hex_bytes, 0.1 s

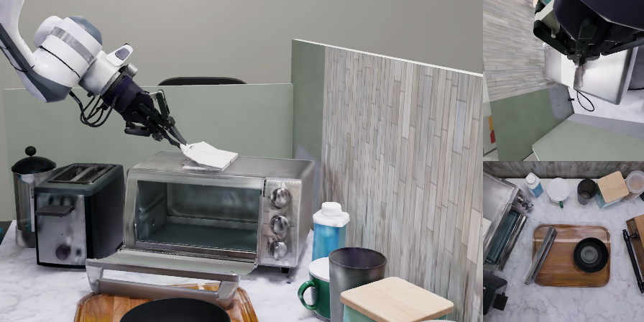R -133 303 1407, 74 67 10, -68 72 17, 9. Camera 551, 0 24 97, 100 -1 0

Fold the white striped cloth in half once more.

800800800800800800FFF
